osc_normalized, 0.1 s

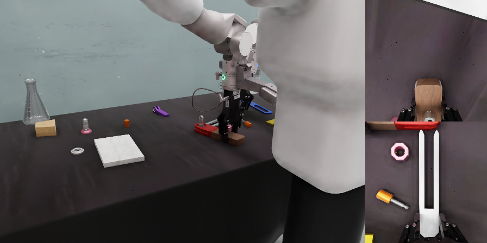R 529 -201 24, -9 32 -94, 96 29 1, 33. L 374 -63 15, 1 0 -100, -32 95 0, 42. Camera -321 454 366, 83 -44 -34, -46 -89 0

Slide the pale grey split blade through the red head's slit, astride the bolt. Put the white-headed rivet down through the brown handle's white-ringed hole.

[-0.003, 0.014, -0.003, 0.000, 0.000, 0.000, 1.00, 0.000, 0.000, 0.000, 0.000, 0.000, 0.000, 1.00]
